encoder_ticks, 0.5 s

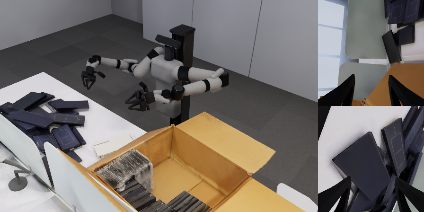R joints 39 58 74 -113 15 -52 -79, 383 -414 123, 63 40 -67, 57 35 74, 58. L joints -28 99 -3 -128 26 -14 -22, 552 193 339, 72 -62 -30, -39 0 -92, 44. Torso joints 438. Base. Camera 1452 1225 1263, -61 -56 -56, -68 74 0
2491,2707,2893,761,2216,1456,1145,58,1731,3169,2010,586,2340,1892,1795,44,438,0,0,2048

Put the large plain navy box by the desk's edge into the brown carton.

2491,2707,2893,761,2215,1456,1145,60,1731,3169,2010,586,2340,1892,1796,45,438,24,-8,2046
